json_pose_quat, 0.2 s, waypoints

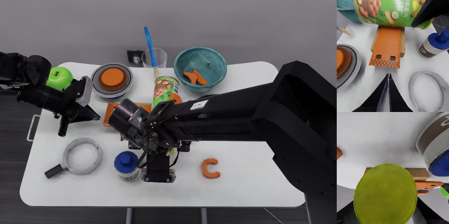R 291 -3 75, 47 -4 -88, 6 100 -2, 67. L 365 178 48, -3 -76 -65, -100 0 4, 0. Camera -33 -27 708, 53 1 -85, 0 -100 -1
{"right": {"position": [0.291, -0.003, 0.075], "rotation": [0.241, 0.027, 0.970, -0.015], "gripper": 0.067}, "left": {"position": [0.365, 0.178, 0.048], "rotation": [0.312, 0.647, -0.636, 0.283], "gripper": 0.000}}

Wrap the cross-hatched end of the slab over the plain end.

{"right": {"rotation": [0.242, 0.024, 0.970, -0.017], "gripper": 0.050}, "left": {"position": [0.373, 0.173, 0.061], "rotation": [0.319, 0.638, -0.629, 0.310]}}
